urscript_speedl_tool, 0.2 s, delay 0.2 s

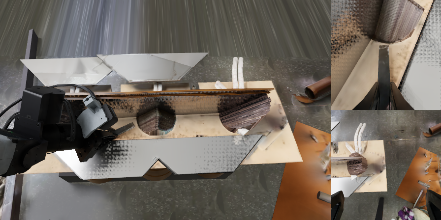R 359 247 233, -2 88 48, 100 0 3, 98. L -114 545 226, 65 67 35, 50 -4 -87, 14. Camera 563, 4 88 48, 100 -4 0

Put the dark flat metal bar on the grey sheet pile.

speedl(in_tool([0.000, 0.000, 0.000, 0.00, 0.00, 0.00]), a=5) # right
rq_move(0) # right
speedl(in_tool([0.057, 0.067, -0.002, -0.11, 0.01, 0.11]), a=5) # left
rq_move(255) # left
